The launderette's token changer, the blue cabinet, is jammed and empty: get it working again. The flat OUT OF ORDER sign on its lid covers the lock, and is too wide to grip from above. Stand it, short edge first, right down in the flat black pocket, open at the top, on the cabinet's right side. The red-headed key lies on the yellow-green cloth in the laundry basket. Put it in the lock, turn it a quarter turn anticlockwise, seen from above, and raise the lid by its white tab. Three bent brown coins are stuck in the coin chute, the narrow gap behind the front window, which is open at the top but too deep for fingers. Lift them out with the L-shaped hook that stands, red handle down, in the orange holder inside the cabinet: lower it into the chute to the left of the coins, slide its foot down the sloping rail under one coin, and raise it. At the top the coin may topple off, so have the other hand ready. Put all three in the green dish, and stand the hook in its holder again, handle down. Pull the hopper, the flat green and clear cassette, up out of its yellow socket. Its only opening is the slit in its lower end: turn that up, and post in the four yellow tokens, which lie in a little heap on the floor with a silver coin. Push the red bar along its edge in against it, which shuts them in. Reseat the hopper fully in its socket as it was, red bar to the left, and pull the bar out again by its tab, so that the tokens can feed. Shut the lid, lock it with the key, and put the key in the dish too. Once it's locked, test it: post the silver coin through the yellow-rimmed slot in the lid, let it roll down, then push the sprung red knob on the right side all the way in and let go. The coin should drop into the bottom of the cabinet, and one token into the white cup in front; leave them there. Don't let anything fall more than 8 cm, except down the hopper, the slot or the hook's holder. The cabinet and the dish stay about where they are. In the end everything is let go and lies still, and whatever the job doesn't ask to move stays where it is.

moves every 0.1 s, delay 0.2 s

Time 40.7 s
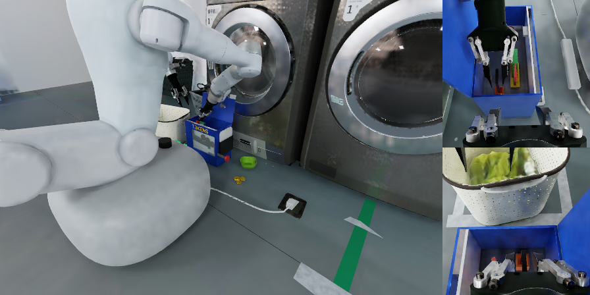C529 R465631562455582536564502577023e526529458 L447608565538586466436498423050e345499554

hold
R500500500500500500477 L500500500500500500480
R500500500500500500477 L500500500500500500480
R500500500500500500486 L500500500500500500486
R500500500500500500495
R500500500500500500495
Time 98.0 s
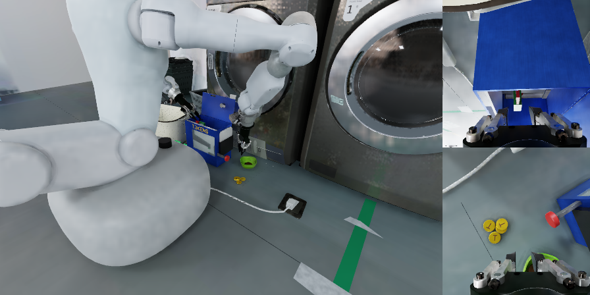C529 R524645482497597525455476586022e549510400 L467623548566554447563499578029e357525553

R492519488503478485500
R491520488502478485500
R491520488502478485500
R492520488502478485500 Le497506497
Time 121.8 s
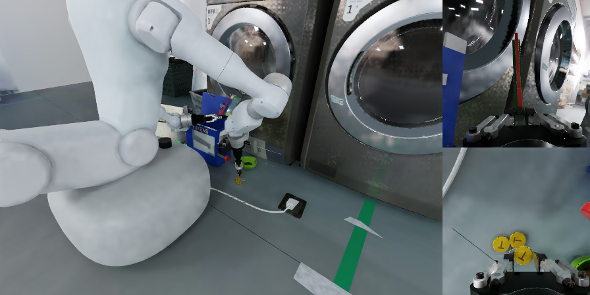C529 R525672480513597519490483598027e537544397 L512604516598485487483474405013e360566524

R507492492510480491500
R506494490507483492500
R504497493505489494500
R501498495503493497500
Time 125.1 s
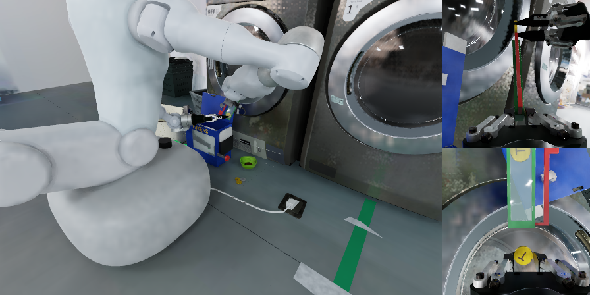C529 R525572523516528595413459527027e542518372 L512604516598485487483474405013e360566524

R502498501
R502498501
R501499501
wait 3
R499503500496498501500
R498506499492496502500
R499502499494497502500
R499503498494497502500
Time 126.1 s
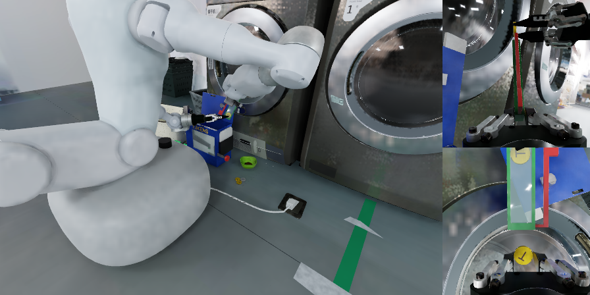C529 R525573523513533593412460527027e542517372 L512604516598485487483474405013e360566524

R496506498492496502500
R498503499494497502500
R498503499494497502500
R498507498492496502500
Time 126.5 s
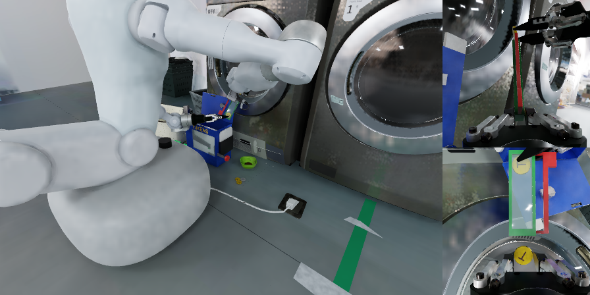C529 R524575523508542590412460526027e542515371 L512604516598485487483474405013e360566524

R499504499494497502500
R499504499497499501500
R497505499498499501500
R496506499
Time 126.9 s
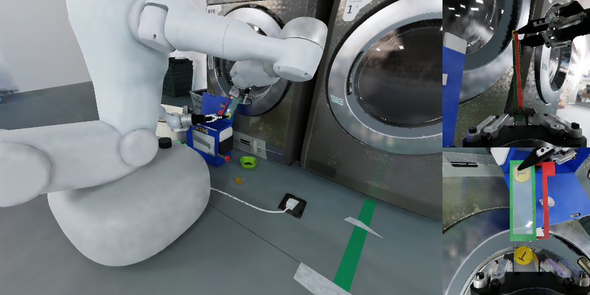C529 R523577522503549587412460526027e542514372 L512604516598485487483474405013e360566524

R497506500501501500500
R496507500503502499500
R494508498510505497500
R494505497517507495500
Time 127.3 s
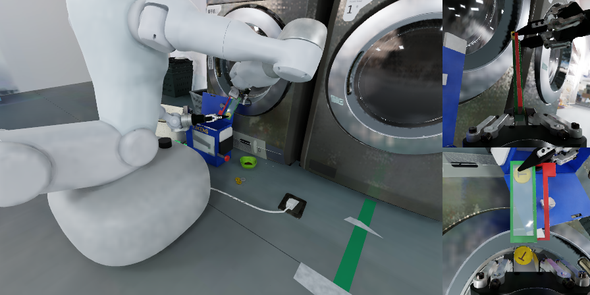C529 R523578522505548588412460527027e542516373 L512604516598485487483474405013e360566524

R490510495509504498500
R493509497
hold
hold
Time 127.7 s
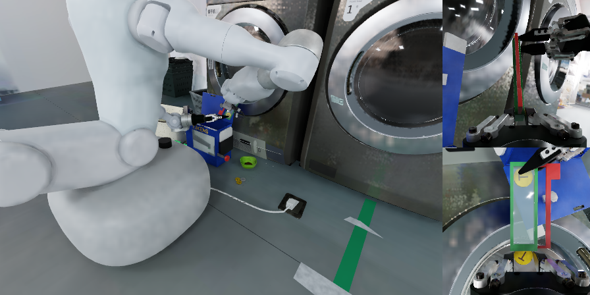C529 R522580522513534593412460527027e542519373 L512604516598485487483474405013e360566524

hold
hold
R499501499500499501514
R499501499500499501509
R502501499500501500506
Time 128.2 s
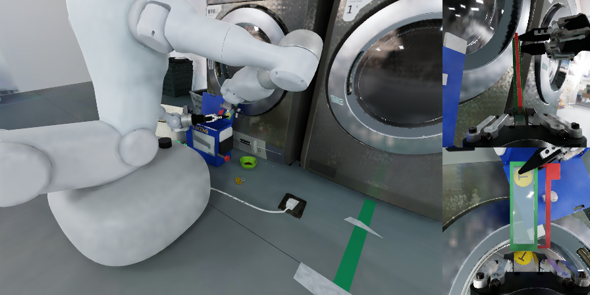C529 R521579522512534593412460526030e542519373 L512604516598485487483474405013e360566524

hold
hold
hold
R499496491
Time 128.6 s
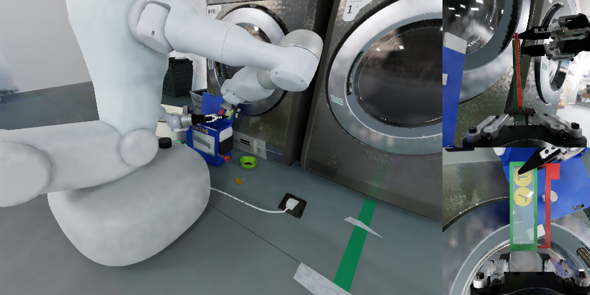C529 R522580522513534593413460527036e541519372 L512604516598485487483474405013e360566524

R499491482
R497503467494500501500
R496517456488500501500
R496532452482500502500
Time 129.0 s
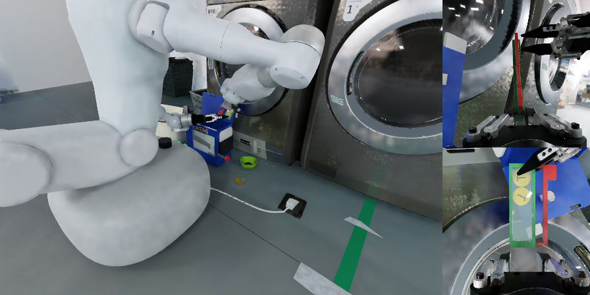C529 R521579515512537592413460528036e540515367 L512604516598485487483474405013e360566524

R496542453480500503500
R497544455480500503500
R497545455479500502500
R496544455479500502500
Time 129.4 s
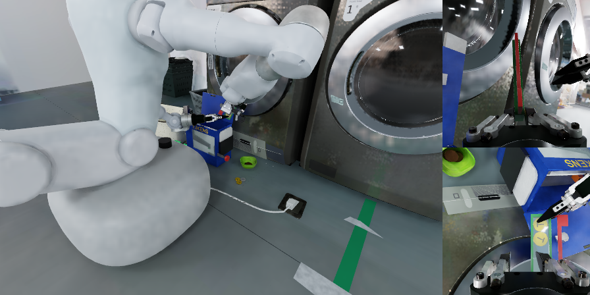C529 R519595496510561578414466537036e537509360 L512604516598485487483474405013e360566524

R495544456479500503500
R496547459479500503500
R499551463479500502500
R501556474479499503500
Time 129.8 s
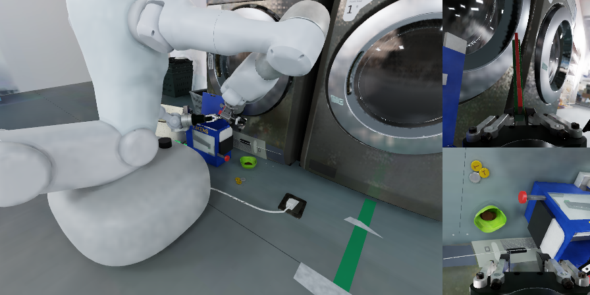C529 R517614477507583555415477546036e537510360 L512604516598485487483474405013e360566524

R502560484478499503500
R507562498480499502500e511546547
R508562509482499502500e507549554
R511562515482500502500
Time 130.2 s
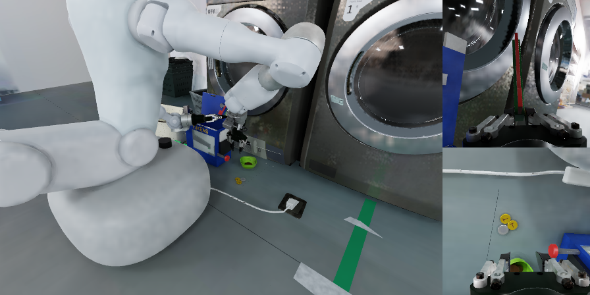C529 R518639467503596526414489550036e541520374 L512604516598485487483474405013e360566524

R512561518482500502500
R509555515487500501500
R506548511492500500500
R502534503496500500500
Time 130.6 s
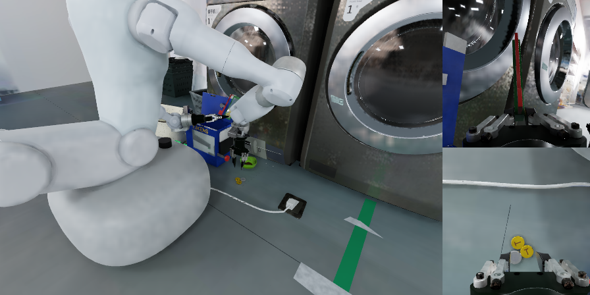C529 R522662472500600503415499552036e541536394 L512604516598485487483474405013e360566524

R502522501e499503519
R502510501e502497511
R503503500
hold
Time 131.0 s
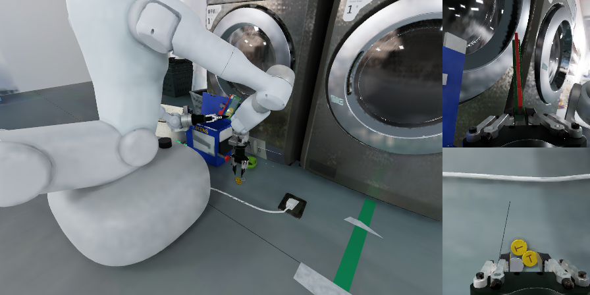C529 R522672473500600499415500552036e539541403 L512604516598485487483474405013e360566524

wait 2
R501507500
R501515500
R500520499
R500521499
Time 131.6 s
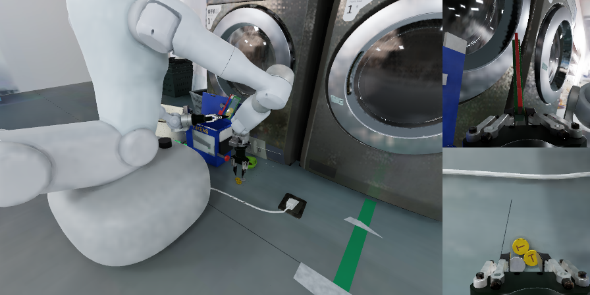C529 R523675473500600499415500552036e539542405 L512604516598485487483474405013e360566524

R501517500e499502514
R500512499e500499513
R502505499
R500502499
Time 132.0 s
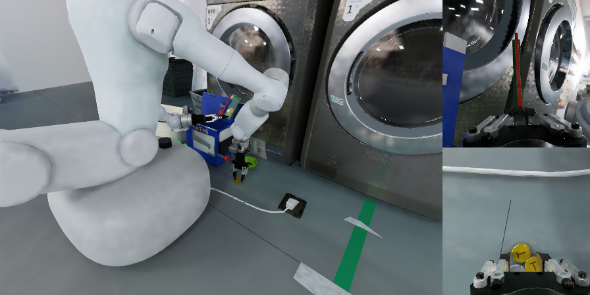C529 R523682473500600499415501552036e538544409 L512604516598485487483474405013e360566524

hold
hold
R500501500500500500495
R500501500500500500495
R500500500500500500490
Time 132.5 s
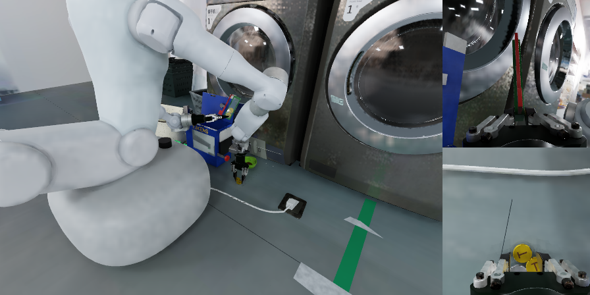C529 R523682473500600499415501552035e538544410 L512604516598485487483474405013e360566524

R499500500500500500490
R499500500500500500490
R499500500500500500490
R499500500500500500495
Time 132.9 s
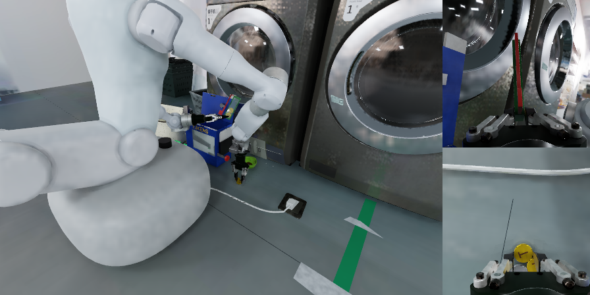C529 R523682473500600499415501552027e538544410 L512604516598485487483474405013e360566524

R499500500500500500495
R499492500500500500495
R499484500500500500505
R502478507509496495500
